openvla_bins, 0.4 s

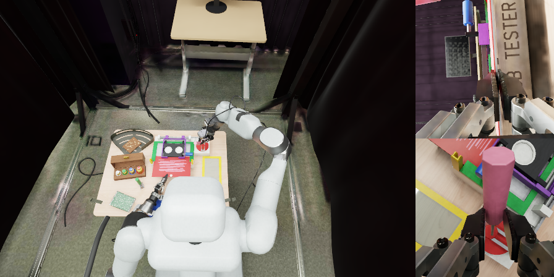R -46 26 1353, -44 53 73, -54 -80 25, 20. L -252 228 1377, 42 -78 46, -1 50 86, 3. Camera 1366, 2 -51 -86

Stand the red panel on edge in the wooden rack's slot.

158 118 157 146 131 76 15 128 163 101 125 127 129 0
